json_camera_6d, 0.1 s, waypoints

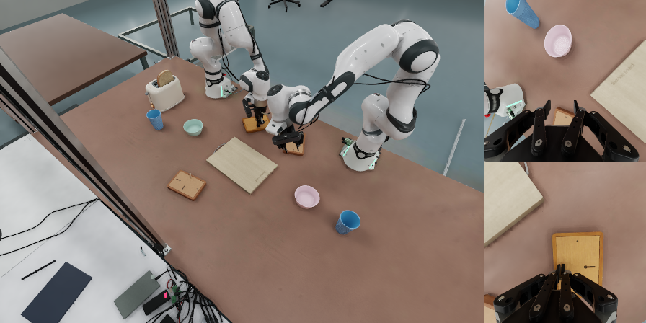R 101 -229 1446, -1 58 82, -25 -79 56, 7. L 251 -60 1168, 34 65 67, -94 18 30, 56. Camera 1056, -1 -60 -80
{"right": {"position": [0.101, -0.229, 1.446], "rotation": [-0.969, 0.197, -0.150, -0.247, -0.792, 0.559], "gripper": 0.007}, "left": {"position": [0.251, -0.060, 1.168], "rotation": [-0.075, 0.734, -0.675, -0.936, 0.181, 0.300], "gripper": 0.056}}

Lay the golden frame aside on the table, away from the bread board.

{"right": {"position": [0.102, -0.225, 1.448], "rotation": [-0.970, 0.193, -0.147, -0.243, -0.788, 0.566], "gripper": 0.000}, "left": {"position": [0.281, -0.094, 1.206], "rotation": [-0.012, 0.693, -0.721, -0.964, 0.184, 0.193], "gripper": 0.055}}
